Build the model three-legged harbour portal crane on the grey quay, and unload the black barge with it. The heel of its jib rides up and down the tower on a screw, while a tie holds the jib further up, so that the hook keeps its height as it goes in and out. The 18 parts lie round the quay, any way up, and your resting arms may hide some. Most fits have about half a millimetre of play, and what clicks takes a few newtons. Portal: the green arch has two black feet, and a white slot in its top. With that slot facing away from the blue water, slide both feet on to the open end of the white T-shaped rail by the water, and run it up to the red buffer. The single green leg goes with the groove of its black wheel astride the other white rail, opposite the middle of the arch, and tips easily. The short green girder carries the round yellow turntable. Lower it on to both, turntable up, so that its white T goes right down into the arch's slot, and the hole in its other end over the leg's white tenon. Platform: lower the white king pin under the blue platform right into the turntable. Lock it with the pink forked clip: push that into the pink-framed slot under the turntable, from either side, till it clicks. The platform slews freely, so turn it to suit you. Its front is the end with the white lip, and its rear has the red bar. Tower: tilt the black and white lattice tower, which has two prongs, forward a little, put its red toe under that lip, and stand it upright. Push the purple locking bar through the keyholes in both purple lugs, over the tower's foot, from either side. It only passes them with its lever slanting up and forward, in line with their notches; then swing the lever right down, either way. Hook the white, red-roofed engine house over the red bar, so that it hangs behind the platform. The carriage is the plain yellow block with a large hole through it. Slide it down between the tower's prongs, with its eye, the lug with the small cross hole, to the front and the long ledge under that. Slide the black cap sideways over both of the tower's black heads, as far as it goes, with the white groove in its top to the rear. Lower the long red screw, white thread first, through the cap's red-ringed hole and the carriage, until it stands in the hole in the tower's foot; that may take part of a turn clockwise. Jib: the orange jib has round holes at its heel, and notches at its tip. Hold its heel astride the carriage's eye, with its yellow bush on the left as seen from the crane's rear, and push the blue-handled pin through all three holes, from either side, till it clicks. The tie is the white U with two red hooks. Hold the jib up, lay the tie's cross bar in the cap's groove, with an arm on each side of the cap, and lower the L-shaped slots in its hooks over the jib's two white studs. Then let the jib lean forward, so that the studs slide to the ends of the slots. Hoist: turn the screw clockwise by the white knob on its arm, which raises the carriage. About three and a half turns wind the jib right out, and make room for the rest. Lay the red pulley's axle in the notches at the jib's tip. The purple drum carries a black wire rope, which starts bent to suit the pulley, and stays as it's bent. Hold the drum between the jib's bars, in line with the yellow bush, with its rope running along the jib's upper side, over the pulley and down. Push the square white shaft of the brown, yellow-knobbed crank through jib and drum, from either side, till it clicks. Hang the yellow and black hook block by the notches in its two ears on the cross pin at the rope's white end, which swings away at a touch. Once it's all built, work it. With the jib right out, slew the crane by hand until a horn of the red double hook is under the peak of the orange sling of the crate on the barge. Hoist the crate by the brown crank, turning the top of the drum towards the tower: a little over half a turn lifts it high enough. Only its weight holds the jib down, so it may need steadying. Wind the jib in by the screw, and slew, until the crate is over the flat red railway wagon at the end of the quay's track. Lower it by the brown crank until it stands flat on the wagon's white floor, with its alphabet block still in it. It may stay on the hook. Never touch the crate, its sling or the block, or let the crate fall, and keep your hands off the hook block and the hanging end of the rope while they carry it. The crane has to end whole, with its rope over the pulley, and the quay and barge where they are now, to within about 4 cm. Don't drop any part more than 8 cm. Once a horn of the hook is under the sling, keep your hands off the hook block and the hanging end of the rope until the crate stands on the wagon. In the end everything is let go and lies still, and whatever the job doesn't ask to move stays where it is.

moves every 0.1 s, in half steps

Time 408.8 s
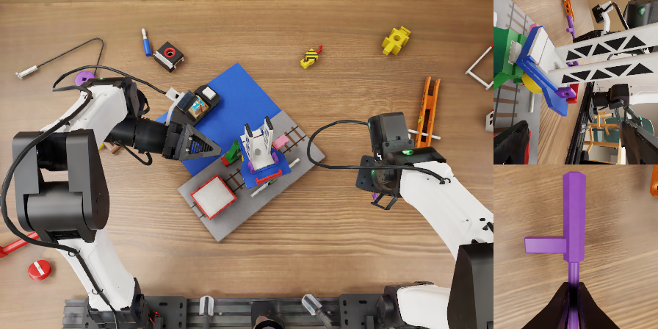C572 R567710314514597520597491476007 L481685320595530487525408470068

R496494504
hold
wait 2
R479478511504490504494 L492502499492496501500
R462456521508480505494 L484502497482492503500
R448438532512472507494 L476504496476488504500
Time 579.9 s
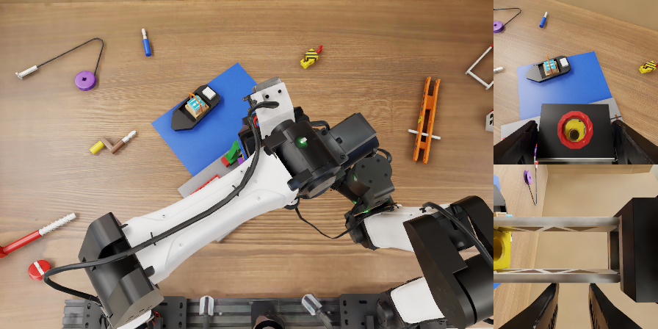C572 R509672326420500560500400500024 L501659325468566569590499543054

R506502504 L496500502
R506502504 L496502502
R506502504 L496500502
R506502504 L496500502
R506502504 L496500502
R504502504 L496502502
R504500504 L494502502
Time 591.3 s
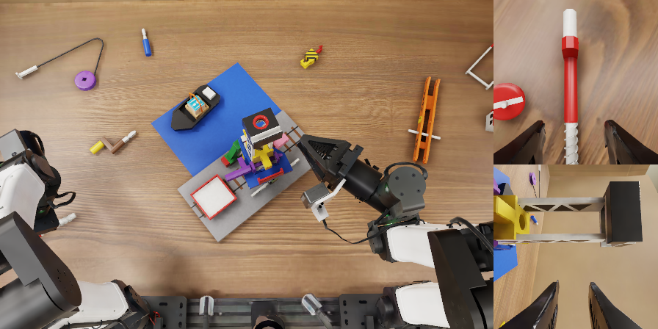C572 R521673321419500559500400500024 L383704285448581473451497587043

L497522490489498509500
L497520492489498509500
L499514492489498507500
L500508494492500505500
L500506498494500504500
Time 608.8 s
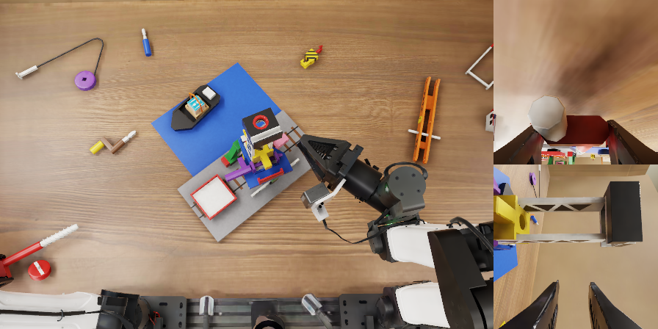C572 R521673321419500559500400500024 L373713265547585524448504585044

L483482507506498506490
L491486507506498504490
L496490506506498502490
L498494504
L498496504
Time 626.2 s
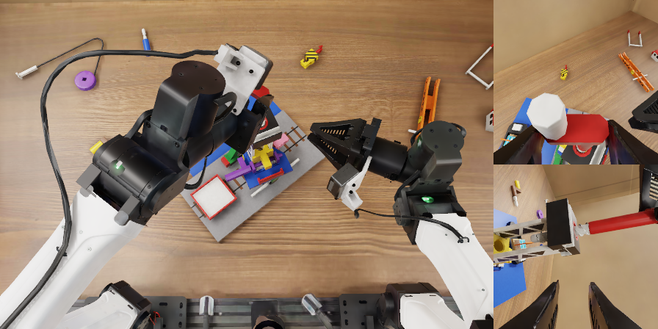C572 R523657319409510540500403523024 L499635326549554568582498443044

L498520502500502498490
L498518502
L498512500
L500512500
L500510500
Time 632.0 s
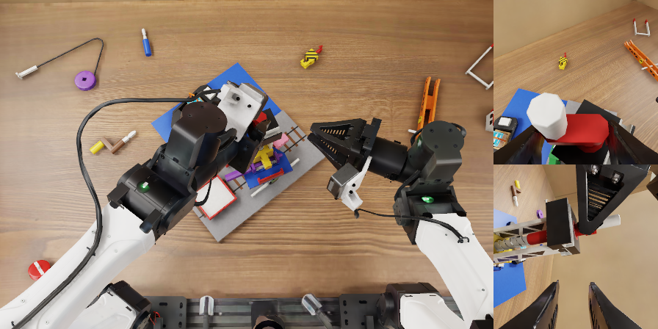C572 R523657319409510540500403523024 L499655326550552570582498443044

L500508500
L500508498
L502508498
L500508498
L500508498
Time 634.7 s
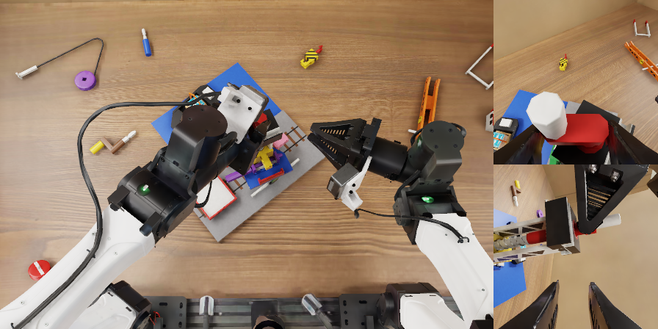C572 R523657319409510540500403523024 L499655326550551570582499443044

L498518500494502504490
L498518500494500504490
L498516500494500504490
L498516500496500504490
L498514500
L498514500
L498514500
L498514500
L498514500496498504490
L498514500496498504490
L500514500
L500514500
L500514500
L500512500
L500518496496498504490
L501524492498494506490
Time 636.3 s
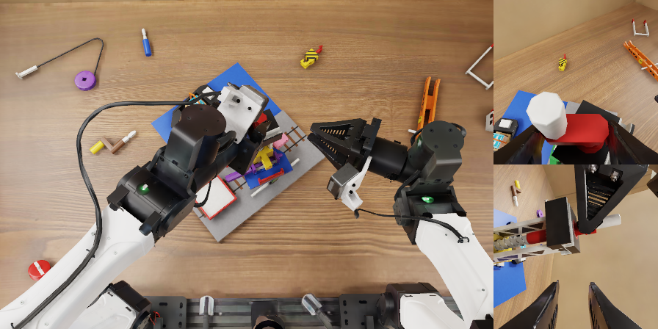C572 R523657319409510540500403523024 L499655326550551570581499442044

L500526496495494508490
L498528500493494510490
L498526500495508508490
L500520498497522508490
L500520494500522506490
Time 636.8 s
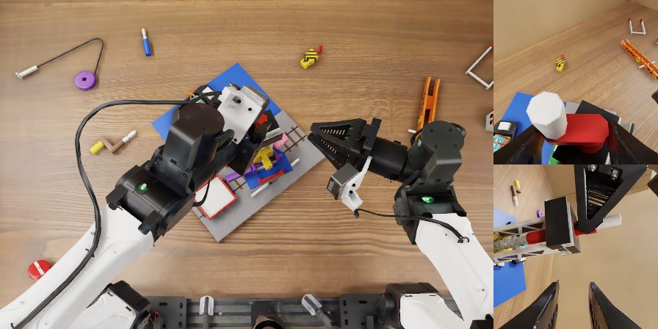C572 R523657319409510540500403523024 L499655326553551568579500438044

L501518490502516504490
L497522490500494502490
L493530489494476502490
L488530495490462501490
L486530499488454499490
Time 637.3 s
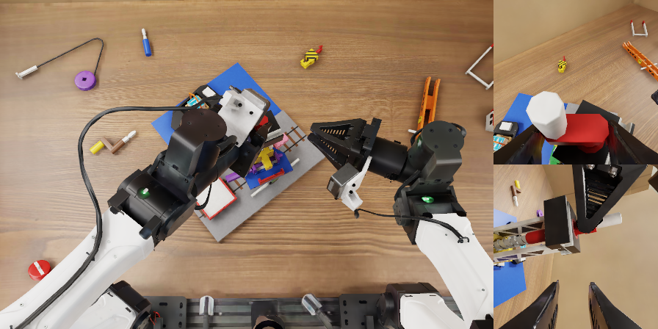C572 R523657319409510540500403523024 L500655325549549572582501443044

L486528503488462501490
L486526505486474503490
L492520503492498503490
L496516498496516504490
L500522494496518506490
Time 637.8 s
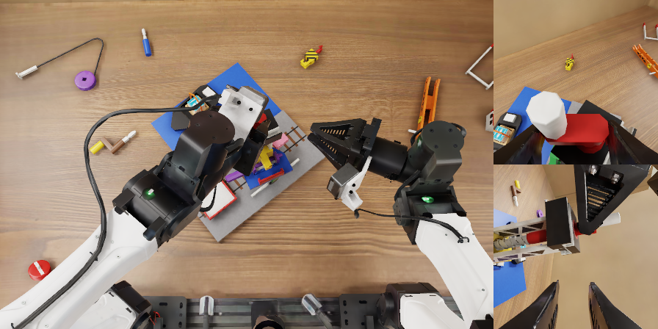C572 R523657319409510540500403523024 L499655326545550574585499448044

L502526494496514506490
L500526494496508506490
L500528494494504506490
L498528494494502506490
L498528496494502506490
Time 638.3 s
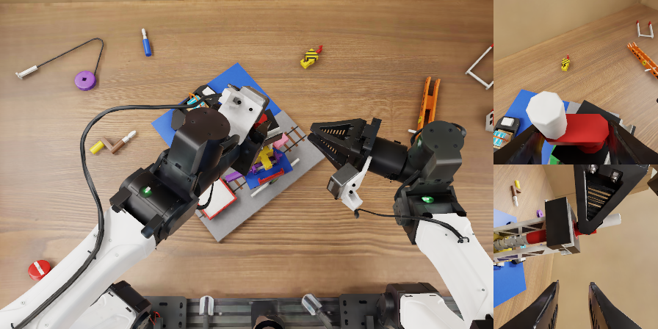C572 R523657319409510540500403523024 L499655326548550572583500445044

L498528496494502506490
L496526496494500506490
L496526496494500506490
L496526496494500506490
L498526496494500506490
L496528496494500506490
L496526496494500506490
L496530496494500506490
L494534494492500505490
L496534498491498507490
L496534500489498509490
L500532498491512509490
L502524494495528508490
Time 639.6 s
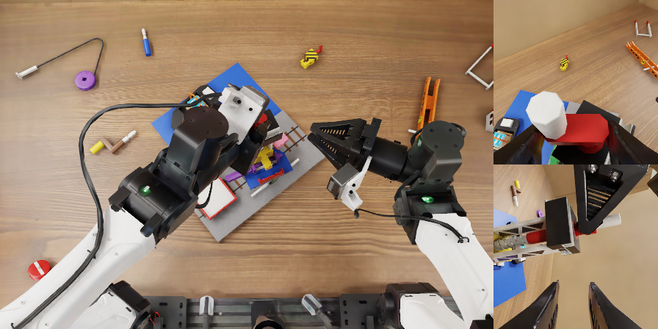C572 R523657319409510540500403523024 L499655326550550570581500442044

L501524490498526506490
L499524488500518506490
L497526486498496504490
L493534487494476502490
L488536493490460501490
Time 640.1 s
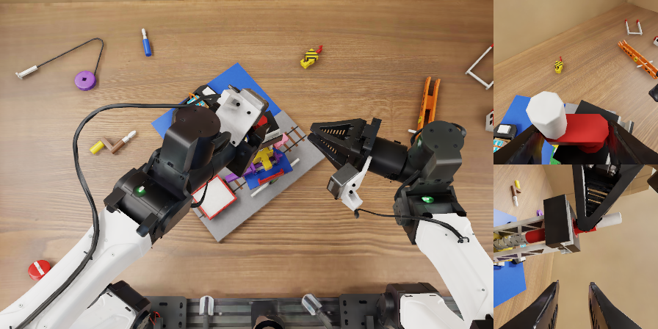C572 R523657319409510540500403523024 L499655325552549570579501439044

L486536497486452501490
L486534503484462501490
L483528507484474503490
L490524501490498503490
L496524496494518506490
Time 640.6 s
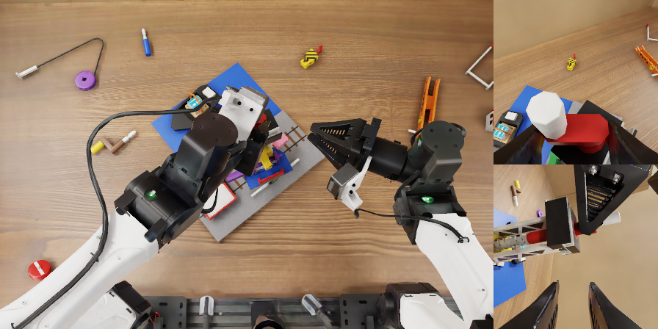C572 R523657319409510540500403523024 L499655326543550575587499450044

L499528492494518506490
L501532492493514508490
L499534492493506508490
L499534492494504506490
L496534494492502505490
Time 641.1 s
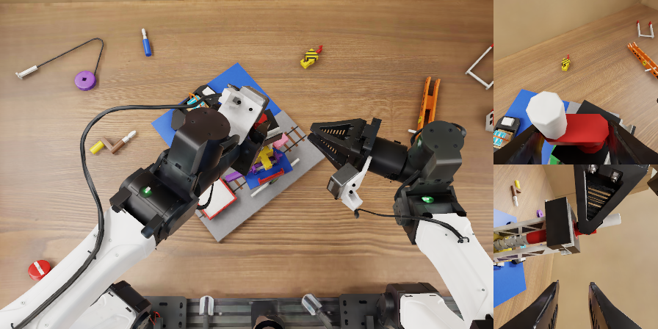C572 R523657319409510540500403523024 L499655326548550572583500445044

L496534494492502505490
L496534494491500507490
L496534494491500507490
L496532494492500505490
L496532494492500505490
L496532494492500505490
L496532494492500505490
L496532494492500505490
L498516498496500504490
L500500500500500500490
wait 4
L500502500
L500500500
L500500500500500500514
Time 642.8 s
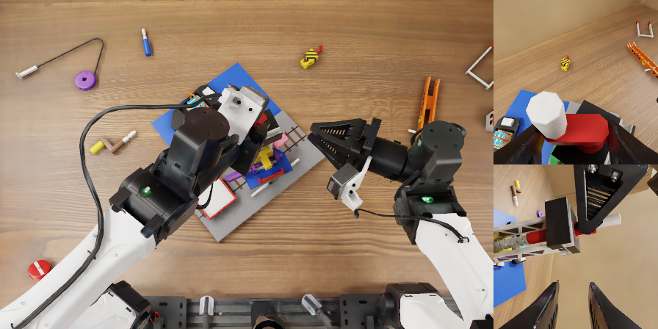C572 R523657319409510540500403523024 L499655326548550572583500444044

L500498500500500500510
L500500500500500500508
L502490502
L502490500
L502490500
L502490500
L502492500
L502492502
L500492502
L500492502
L502492500
L502492500
L500492500
L500492502
L500492502
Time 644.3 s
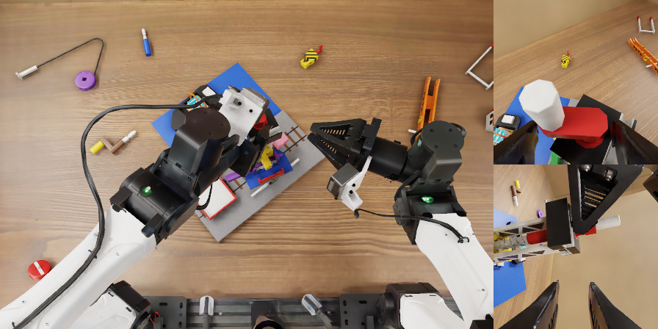C572 R523657319409510540500403523024 L499657325547552571583501444054

L502492500
L502492500
L500492502
L500492502
L495486488
L488478475
L473470462502502494500
L463462453505506486500
L465484461508514476505
L472516470508524470505
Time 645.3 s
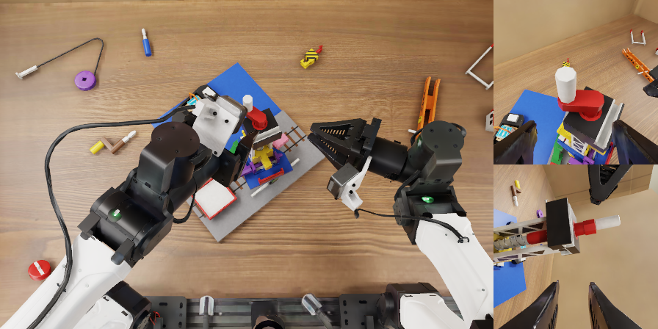C572 R523657319409510540500403523024 L492651320552544573582496443057

L484538471510534469506
L493544461514542473500
L501536462518548475500
L508530467522552477500
L516532475521552481500
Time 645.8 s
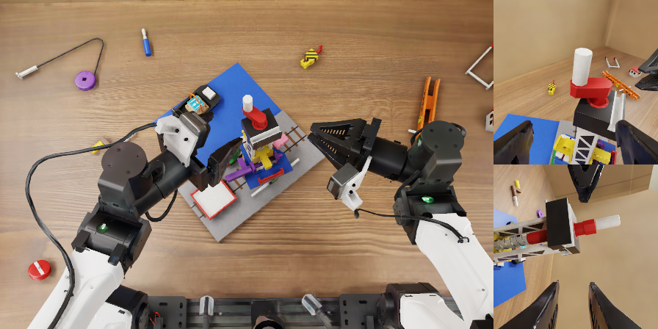C572 R523657319409510540500403523024 L487654320572518567569491429061

L521540479517550485500
L521542479511542491500
L514540475506534496500
L506534472508528499500
L502530472510526499500
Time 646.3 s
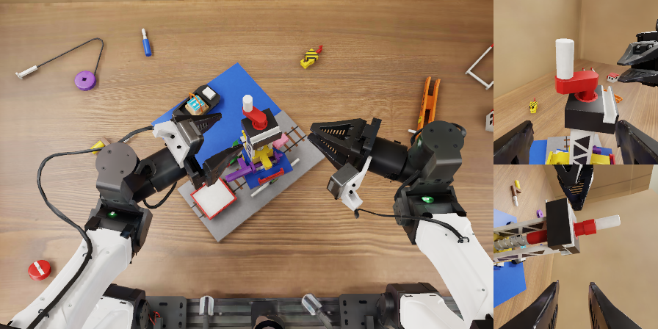C572 R523657319409510540500403523024 L489658320585505553553496416061

L500532474510524499500
L500534476508522501500
L502528478502516502500
L503522480498512502500
L501514484500508502500
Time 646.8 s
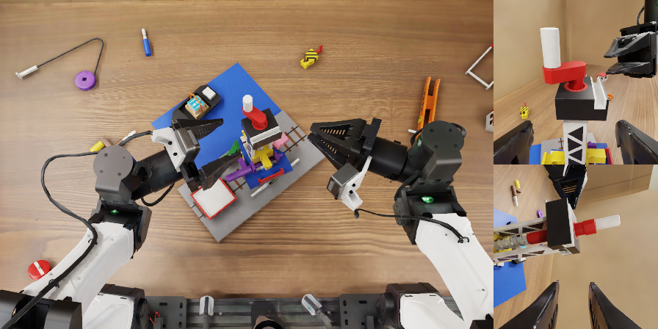C572 R523657319409510540500403523024 L489660318589502545545499411061

L499514488
L499514490
L499514492
L498510494
L500506496
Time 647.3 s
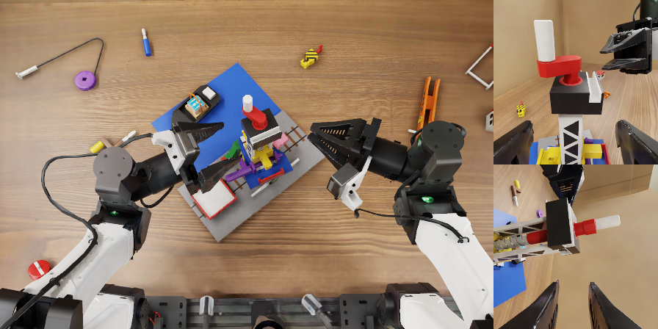C572 R523657319409510540500403523024 L489662317590503544544499410061

hold
hold
hold
hold
L516500505
L527500512502500498500
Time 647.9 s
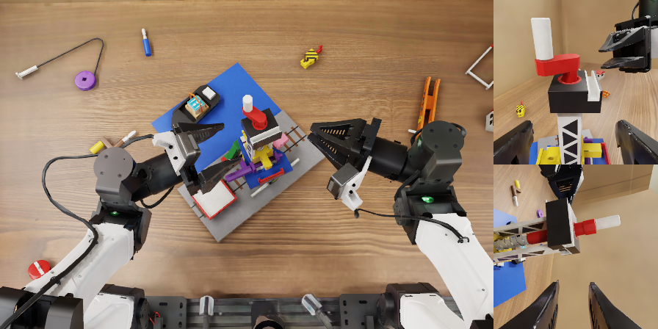C572 R523657319409510540500403523024 L490662316590502543543500410061

L525498514
L523496518
L521488520
L521484521
L520478523504494498500
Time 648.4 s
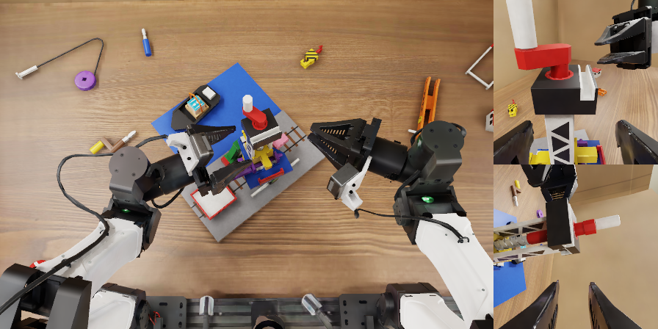C572 R523657319409510540500403523024 L494665317591504542542498409061

L520474525506496496500
L520472525506496496500
L518476525504496496500
L520474523504496496500
L515474521504496496500
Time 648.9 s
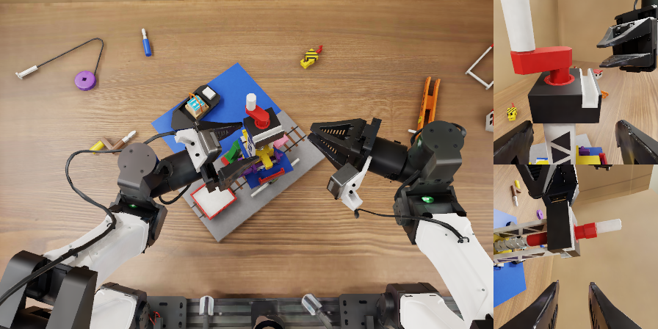C572 R523657319409510540500403523024 L497665318591503542542499409061

L511474519504496498500
L507474519504496498500
L509474517504496496500
L507474517504496496500
L507476515504496496500
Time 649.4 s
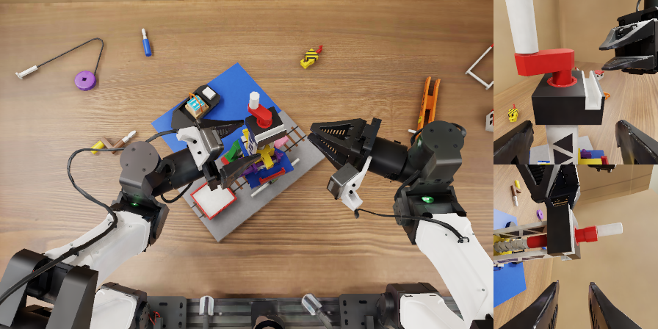C572 R523657319409510540500403523024 L498664319590503543543500410061

L505478512
L504490506
L500496504
hold
hold
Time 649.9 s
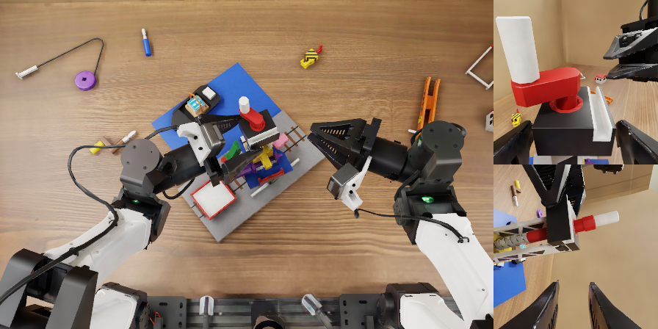C572 R523657319409510540500403523024 L498662321590501544544500410061

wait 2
L494498500
L488498499502502498500
L490498497502502498495
L492502497498502500495
L496506494496504500490
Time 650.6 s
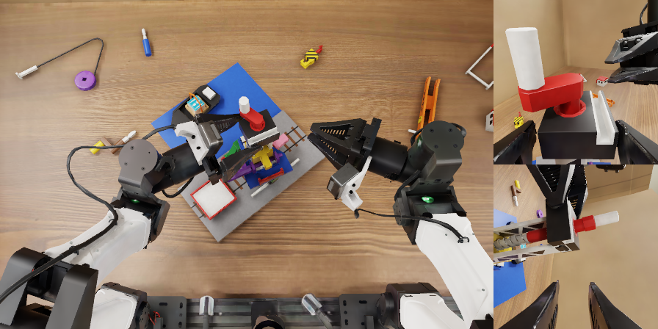C572 R523657319409510540500403523024 L498661321590499544544501410055

L496506494498504500490
L496506496498502500490
L494506498498500500490
L494506498498500502495
L496506498498500502495
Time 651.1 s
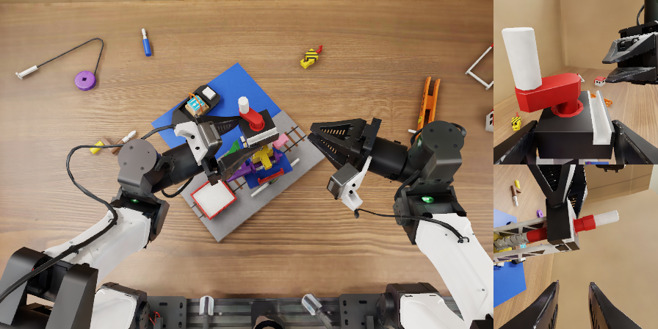C572 R523657319409510540500403523024 L497661321590499543543501410051

L496506498498500500495
L496506498498500500505
L498506498
L498506500
L498506500
L498506500
L498506500
L500506500
L500506500
L500506500
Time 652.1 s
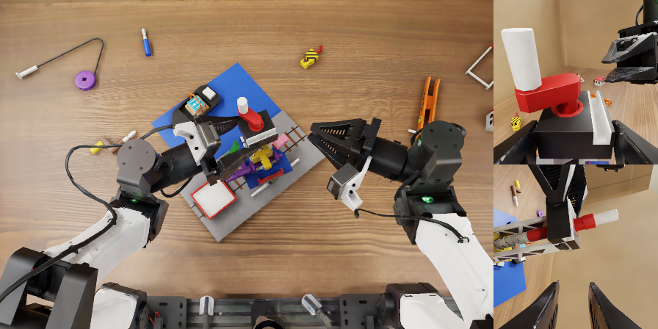C572 R523657319409510540500403523024 L497661320591499543543501409051

L500506498
L500506500
L500506500
R491494509484502503500 L502508498
R480488521470504506500 L504512498494500502500
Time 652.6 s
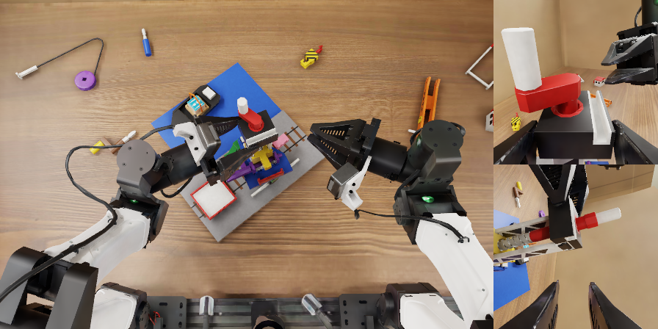C572 R523658319409511540501404529024 L497661320591499543543501409051

R476474530459506507500 L506516498494500504500
R472468534455508509500 L506520498492500503500
R472468532455510509500 L506518498494500504500
R470470530453510509500 L506516498494500504500
R470472528451510509505 L506516498494500504500
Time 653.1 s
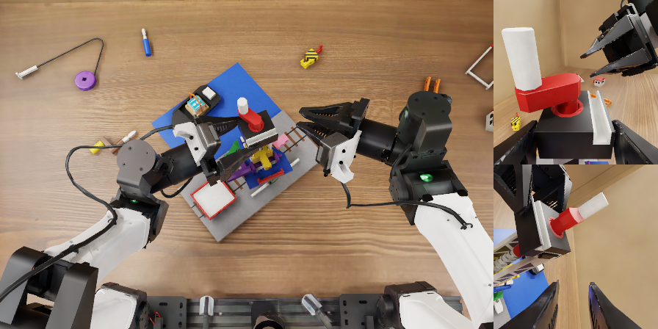C572 R518654325410520539506418557024 L497661320591499542542501409052

R470472526451512509505 L506516498494500504500
R468472522451512509500 L506516498494500504500
R469472520451514509500 L506516498494500504500
R469474516451514507500 L504516500494500502500
R469474514450514504500 L502516502494498502500
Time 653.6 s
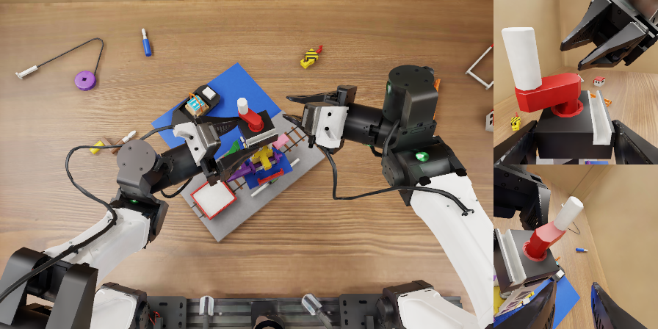C572 R512650328412531536513442580027 L497661320591499542542500409052

R469472510452516505500 L502516502494498504500
R469470510454516505500 L502516502494500502500
R470472504454518503500 L502514500
R470474502452518503500 L502516500494500502500
R472476498456518501500 L502516500494500502500
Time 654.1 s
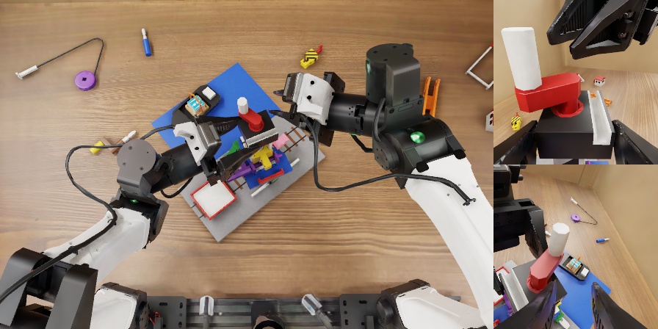C572 R507646328416543532521471593027 L497661320590499543543500410052

R476476498462518501500 L502516500494500502500
R478480498468516502500 L502514500
R482482499472514500500 L502516500
R482484495474512500500 L502516500
R482484493476512500500 L502516500
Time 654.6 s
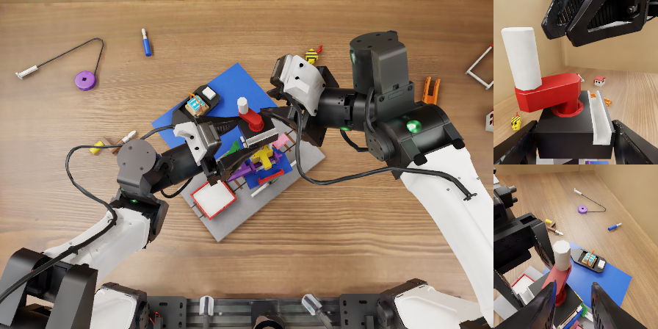C572 R504644326419551530530492595027 L497661320590499543543500410052

R482482493478510500500 L502514500
R486486497484508501500 L502516500
R490488501492504501500 L502516500
R492494499 L502514500
R492492499 L502516500
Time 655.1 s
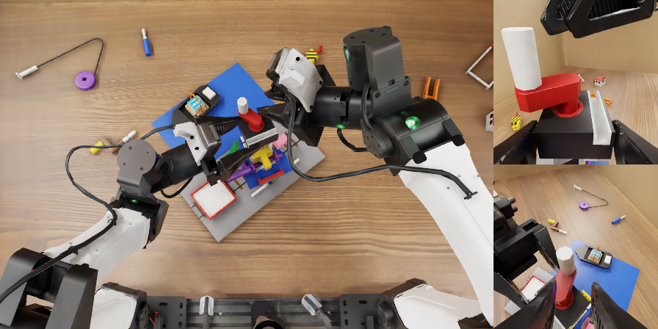C572 R503643326421553529534499594027 L497661320590499543543500410052

R492492499 L502516500
R492492499 L502516500
R492494497 L502516500
R494496498 L502516500
L502516500
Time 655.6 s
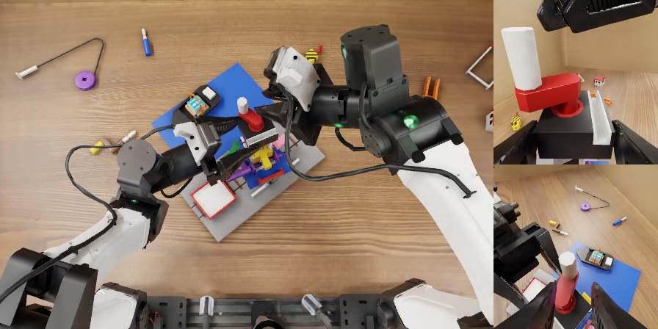C572 R502642326420553529534500594028 L497661320590499543543500410052

L502516500
L502516500
L502514500
L502516500494500502500
R490506499502500498500 L502516500
R478512500504500498500 L502514500
R472516502 L502516500
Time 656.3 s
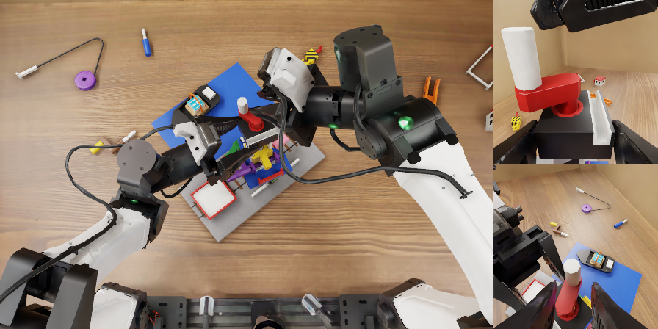C572 R499642325420552529532498595028 L497661320590499543543500410052

R476522504502502498500 L502516500
R484528505 L502514500
R490532505 L502516500
R492532505 L502514500
R492532505 L502516500
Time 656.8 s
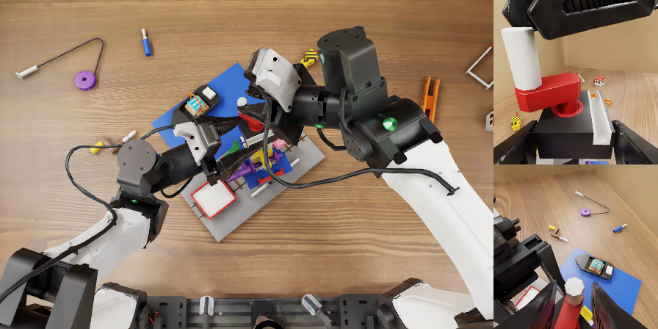C572 R495643326420552530533496594028 L497661320590499543543500410052

R492532505 L502516500
R492532503 L502516500
R492532503 L502514500
R492530503 L502514500
R496528502 L502516500
